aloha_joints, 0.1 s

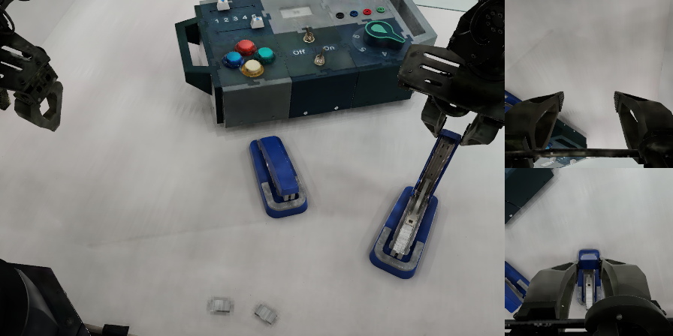R joints 32 -1 39 -19 43 68, 298 -152 138, 26 -10 -96, -39 -92 0, 23. L joints 15 -17 50 -8 47 40, 253 338 163, 18 -5 -98, 33 94 2, 68. Camera -104 37 567, 60 7 -80, 11 -99 0
[0.265, -0.289, 0.873, -0.145, 0.829, 0.691, 1.00, 0.551, -0.016, 0.685, -0.329, 0.752, 1.181, 0.34]

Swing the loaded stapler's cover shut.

[0.265, -0.289, 0.873, -0.145, 0.829, 0.691, 1.00, 0.854, -0.056, 0.894, -0.949, 0.737, 1.942, 0.30]
